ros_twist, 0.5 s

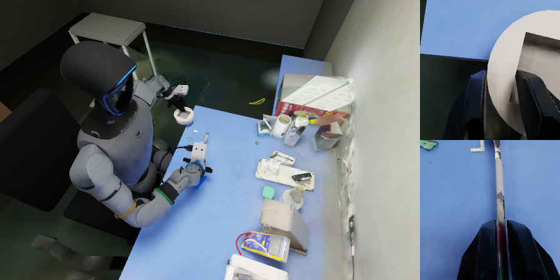R 192 117 38, -7 76 -64, 100 10 1, 8. L 36 340 61, 58 8 -81, 13 -99 0, 20. Camera 341 -273 782, -16 54 -82, 96 29 1

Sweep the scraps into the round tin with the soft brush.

right_twist: {linear: {x: -0.044, y: -0.006, z: 0.000}, angular: {x: 0.01, y: 0.01, z: -0.02}}
right_gripper: {position: 0.000}
left_twist: {linear: {x: -0.041, y: -0.019, z: -0.018}, angular: {x: 0.00, y: 0.00, z: 0.00}}
left_gripper: {position: 0.000}
